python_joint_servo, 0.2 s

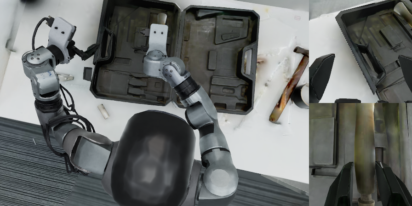R joints -78 6 34 33 86 44 -69, 346 84 66, 58 10 -81, 14 -99 -2, 24. L joints -23 55 37 -25 -6 82 -67, 286 286 163, 75 -30 -59, -36 -93 2, 82. Camera 95 22 797, 10 3 -99, 27 -96 -1
right.servo_j([-1.359, 0.103, 0.587, 0.582, 1.498, 0.770, -1.196])
right.gripper.move(0.024)
left.servo_j([-0.395, 0.959, 0.647, -0.445, -0.108, 1.426, -1.178])
left.gripper.move(0.082)

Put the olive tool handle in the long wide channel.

right.servo_j([-1.395, 0.133, 0.608, 0.626, 1.463, 0.743, -1.158])
right.gripper.move(0.000)
